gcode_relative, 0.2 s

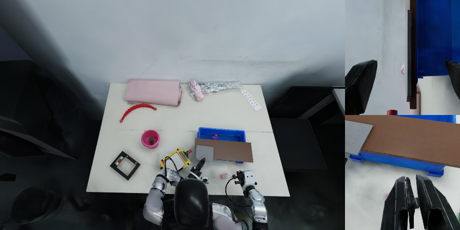R 196 -286 170, 80 16 -58, 19 -98 -1, 10. L 267 -108 94, 82 -57 0, 1 0 -100, 77. Camera 15 51 1146, 47 3 -88, 4 -100 -1

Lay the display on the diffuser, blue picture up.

T1 G91 G1 X0.0 Y0.0 Z0.0 A0.0 B0.0 C0.0 S32.0
T2 G91 G1 X2.8 Y-1.1 Z1.0 A0.0 B0.0 C0.0 S34.8
